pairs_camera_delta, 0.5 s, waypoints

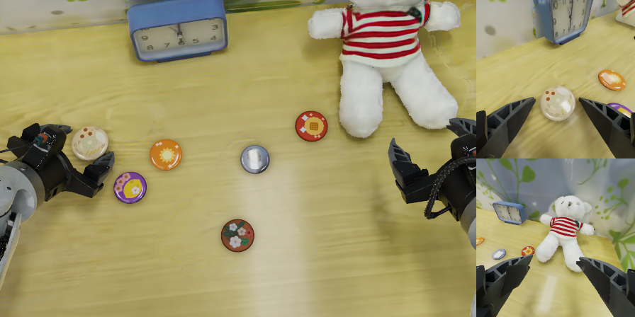R 252 -27 944, -27 -59 76, 93 -35 6, 79. L -235 -22 1088, 37 -38 85, 85 50 -15, 74. Camera 1047, 0 -29 -96

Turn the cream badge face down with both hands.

L: position x=+1 y=+2 z=+3 rotation rx=-0.3 ry=+0.0 rz=+0.1 grip=-25
